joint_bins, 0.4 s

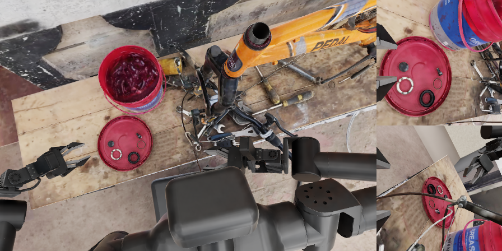R joints -38 -88 91 -152 -58 3 3, 177 -47 107, 19 90 -39, 88 -33 -33, 55. L joints 83 62 66 -124 32 -2 -57, 283 360 124, 29 -66 -69, -95 -24 -17, 37. Camera 165 24 969, 16 -3 -99, -19 -98 0

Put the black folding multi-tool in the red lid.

108 94 131 152 196 120 175 133 128 128 128 128 128 128 128 92
